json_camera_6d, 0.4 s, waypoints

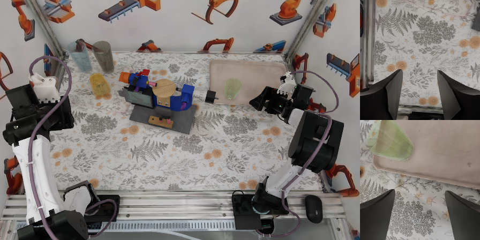R 338 -73 1052, -39 -44 81, 88 9 47, 76. L -387 -4 820, -8 -27 96, 99 -8 6, 52. Camera 954, 2 -49 -87
{"right": {"position": [0.338, -0.073, 1.052], "rotation": [0.276, -0.895, -0.351, 0.877, 0.085, 0.472], "gripper": 0.076}, "left": {"position": [-0.387, -0.004, 0.820], "rotation": [-0.060, -0.960, -0.273, 0.995, -0.080, 0.063], "gripper": 0.052}}

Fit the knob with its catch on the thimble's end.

{"right": {"position": [0.390, -0.104, 1.058], "rotation": [0.210, -0.786, -0.582, 0.972, 0.104, 0.211], "gripper": 0.076}, "left": {"position": [-0.387, -0.004, 0.820], "rotation": [-0.059, -0.961, -0.271, 0.995, -0.079, 0.063], "gripper": 0.052}}
